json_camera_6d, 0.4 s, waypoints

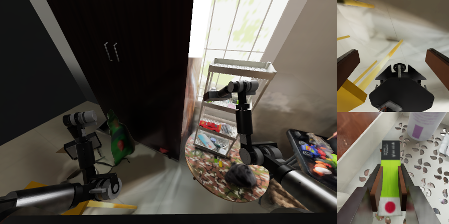R 306 -85 815, -1 12 99, 100 -3 1, 15. L -461 284 667, 1 84 55, 75 -37 56, 74. Base. Camera 967, -2 -78 -63
{"right": {"position": [0.306, -0.085, 0.815], "rotation": [-0.035, -0.992, 0.122, 0.999, -0.034, 0.012], "gripper": 0.015}, "left": {"position": [-0.461, 0.284, 0.667], "rotation": [-0.667, -0.404, 0.627, 0.745, -0.367, 0.557], "gripper": 0.074}, "base": [0.000, 0.000, 0.000]}

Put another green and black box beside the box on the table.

{"right": {"position": [0.308, -0.107, 0.794], "rotation": [-0.037, -0.992, 0.125, 0.999, -0.036, 0.009], "gripper": 0.007}, "left": {"position": [-0.461, 0.284, 0.666], "rotation": [-0.667, -0.404, 0.626, 0.745, -0.367, 0.557], "gripper": 0.074}, "base": [0.000, 0.000, 0.000]}
